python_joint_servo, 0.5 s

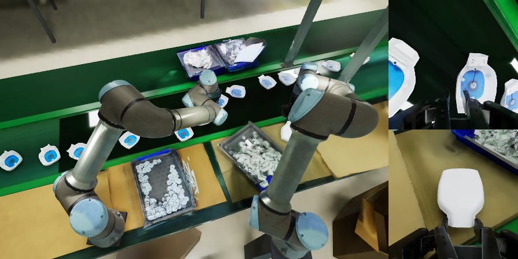R joints 70 -52 81 -95 -96 -10, 586 -482 42, -42 5 -91, 13 99 0, 45. L joints 47 -42 77 -145 -88 77, 694 -75 32, 28 -21 -94, 82 -45 34, 24. Camera -156 17 1065, 54 2 -84, 5 -100 1
right.servo_j([1.229, -0.905, 1.411, -1.658, -1.674, -0.177])
right.gripper.move(0.045)
left.servo_j([0.812, -0.741, 1.338, -2.525, -1.543, 1.344])
left.gripper.move(0.024)

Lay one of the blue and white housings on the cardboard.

right.servo_j([1.227, -0.894, 1.420, -1.678, -1.674, -0.177])
right.gripper.move(0.010)
left.servo_j([0.811, -0.711, 1.318, -2.534, -1.542, 1.343])
left.gripper.move(0.000)
